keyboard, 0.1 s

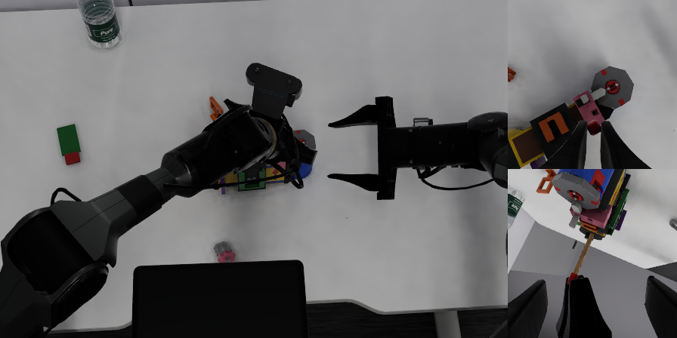R 125 982 520, -85 48 21, 1 41 -91, 68. L 32 977 538, 21 85 48, 91 0 -41, 9. Camera 1144, 0 89 45, 100 0 0

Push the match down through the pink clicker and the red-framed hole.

R> d2 w1 L> d1 f1 w1 x9
